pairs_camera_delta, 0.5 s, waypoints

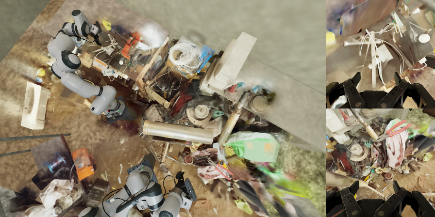R 164 499 941, 44 -6 90, 40 90 -14, 89. L -648 -685 1345, 4 12 99, 36 92 -12, 89. Camera 1394, 0 -14 -99

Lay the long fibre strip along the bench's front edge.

L: position x=-25 y=-31 z=+21 rotation rx=-1.6 ry=-1.6 rz=-0.2
